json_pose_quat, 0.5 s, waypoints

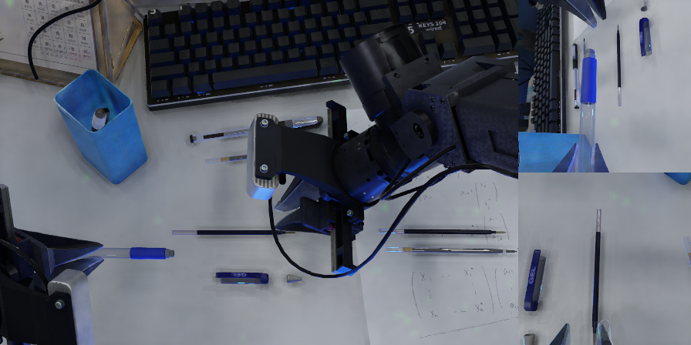R 352 14 48, 0 66 -75, 100 -1 -1, 18. L 288 189 98, 57 -68 -47, -62 2 -78, 9. Camera -5 0 715, 52 5 -85, 1 -100 -6
{"right": {"position": [0.352, 0.014, 0.048], "rotation": [0.253, -0.666, -0.656, -0.247], "gripper": 0.018}, "left": {"position": [0.288, 0.189, 0.098], "rotation": [0.054, -0.478, 0.711, -0.513], "gripper": 0.009}}

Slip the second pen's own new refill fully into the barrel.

{"right": {"position": [0.357, 0.050, 0.030], "rotation": [0.250, -0.666, -0.655, -0.255]}, "left": {"rotation": [0.056, -0.474, 0.713, -0.513], "gripper": 0.000}}
